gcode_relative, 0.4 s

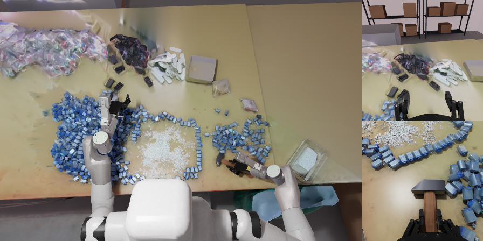R 281 -299 28, 35 64 -68, 87 -49 0, 24. L 566 233 264, 95 -14 -26, -14 -99 3, 70. Camera 22 -42 1291, 38 -1 -93, -3 -100 0

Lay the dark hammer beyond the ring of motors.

T1 G91 G1 X11.3 Y7.7 Z33.7 A0.1 B0.0 C-0.7 S0.2
